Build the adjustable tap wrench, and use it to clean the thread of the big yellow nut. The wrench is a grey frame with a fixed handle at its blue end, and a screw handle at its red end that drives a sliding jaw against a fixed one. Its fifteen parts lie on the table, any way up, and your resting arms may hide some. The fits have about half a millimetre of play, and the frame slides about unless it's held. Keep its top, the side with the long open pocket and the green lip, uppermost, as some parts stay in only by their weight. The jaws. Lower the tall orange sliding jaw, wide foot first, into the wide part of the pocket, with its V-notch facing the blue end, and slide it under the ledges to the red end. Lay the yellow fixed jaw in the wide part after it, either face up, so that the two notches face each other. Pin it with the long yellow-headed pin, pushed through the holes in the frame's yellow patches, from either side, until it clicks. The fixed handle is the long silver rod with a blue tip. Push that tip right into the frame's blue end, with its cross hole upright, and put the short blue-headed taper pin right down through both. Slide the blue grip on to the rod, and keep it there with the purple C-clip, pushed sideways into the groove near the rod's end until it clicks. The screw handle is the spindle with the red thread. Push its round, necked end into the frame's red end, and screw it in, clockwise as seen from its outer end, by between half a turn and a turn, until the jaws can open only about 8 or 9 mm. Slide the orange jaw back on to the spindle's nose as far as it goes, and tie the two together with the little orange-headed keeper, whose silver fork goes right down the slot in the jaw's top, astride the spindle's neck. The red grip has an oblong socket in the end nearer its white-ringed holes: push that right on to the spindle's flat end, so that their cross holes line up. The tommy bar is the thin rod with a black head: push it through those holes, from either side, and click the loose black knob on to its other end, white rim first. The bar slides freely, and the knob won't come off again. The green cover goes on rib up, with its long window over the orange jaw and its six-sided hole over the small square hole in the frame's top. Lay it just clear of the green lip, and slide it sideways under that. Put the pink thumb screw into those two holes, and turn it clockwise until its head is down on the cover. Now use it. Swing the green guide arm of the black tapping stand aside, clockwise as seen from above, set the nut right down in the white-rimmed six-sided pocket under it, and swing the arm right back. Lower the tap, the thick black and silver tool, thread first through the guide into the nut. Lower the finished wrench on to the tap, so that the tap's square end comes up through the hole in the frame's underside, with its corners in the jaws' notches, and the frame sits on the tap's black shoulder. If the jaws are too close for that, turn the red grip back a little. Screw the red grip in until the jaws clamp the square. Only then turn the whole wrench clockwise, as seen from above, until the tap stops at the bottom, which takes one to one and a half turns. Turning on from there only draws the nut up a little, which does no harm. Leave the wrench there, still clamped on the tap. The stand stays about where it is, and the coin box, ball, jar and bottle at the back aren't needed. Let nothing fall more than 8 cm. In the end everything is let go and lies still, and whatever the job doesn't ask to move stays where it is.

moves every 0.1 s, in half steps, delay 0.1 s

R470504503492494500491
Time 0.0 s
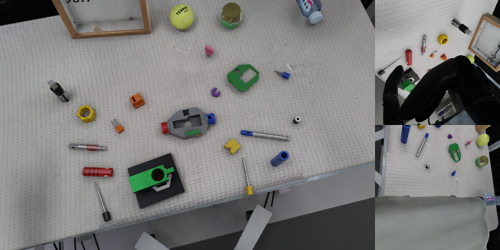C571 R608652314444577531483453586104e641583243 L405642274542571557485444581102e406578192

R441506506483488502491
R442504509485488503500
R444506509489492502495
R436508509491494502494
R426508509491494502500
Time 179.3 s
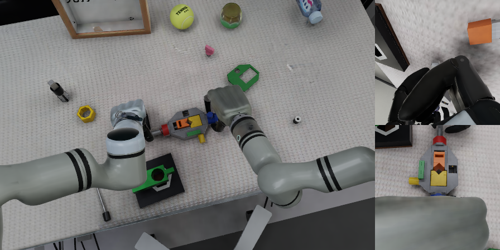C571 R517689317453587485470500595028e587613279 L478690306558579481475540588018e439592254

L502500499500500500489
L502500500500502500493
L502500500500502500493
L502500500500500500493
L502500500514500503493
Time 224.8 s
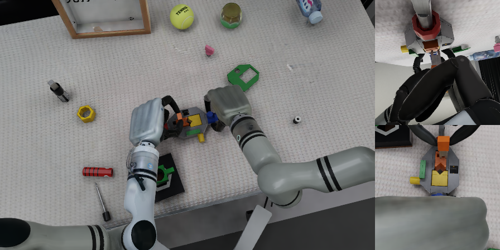C571 R517689317453587485470500595028e587613279 L497677313583546531475482595015e439613240

L499516494
L500516492
L500516492
L498516491
L498516491
L500516492
L500516492
L498516491
L498516491
L500516492
L500516492
L498516491
L498516491
L500510490
L501506488496500501490
L498506489
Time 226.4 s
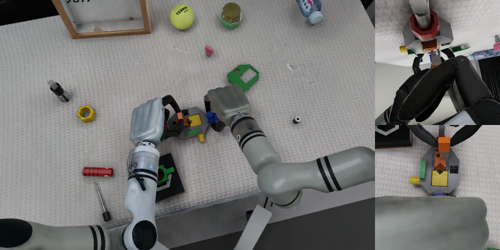C571 R517689317453587485470500595028e587613279 L497677312583546531475482595015e439613240

L495508495
L494508501
L493508502
L496508501
L498510501
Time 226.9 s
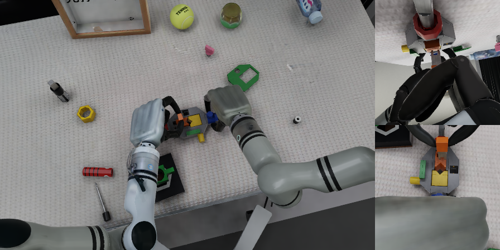C571 R517689317453587485470500595028e587613279 L497677312584546530475482595015e439613240

L500510500
L503510497
L501510494
L502510492
L500512490
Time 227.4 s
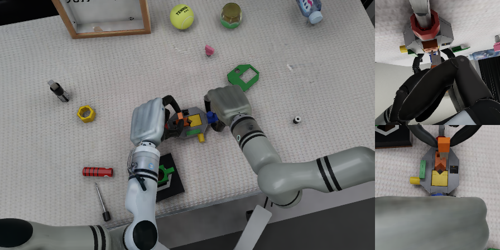C571 R517689317453587485470500595028e587613279 L497677313583546531475482595015e439613240

L498512489
L498516493e506498508
L499520496e510500509
L499520496
L498518493
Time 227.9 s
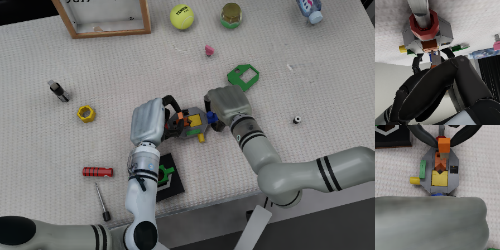C571 R517689317453587485470500595028e587613279 L497677313584545532475481595015e440613241

L498518491
L498518491
L496518491
L498518491
L498518491
L496518491
L498518491
L498518491
L498518491
L498518491
L496518491
L498512493496500501490
L499506496
L500500498498500501490
L500494500500500500490
L499494498495500505490
